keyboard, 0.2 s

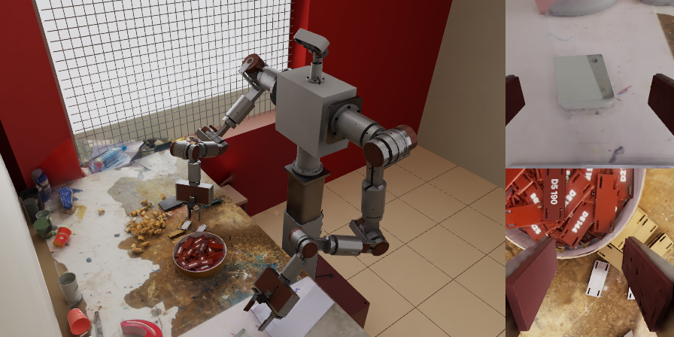R -249 1154 1319, -4 98 -19, -97 0 24, 41. L 7 1186 842, -60 69 -40, -53 2 85, 84. Base. Camera 1316, 0 56 83, 100 0 0

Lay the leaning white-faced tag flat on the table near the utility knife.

R> a2 f6 w4
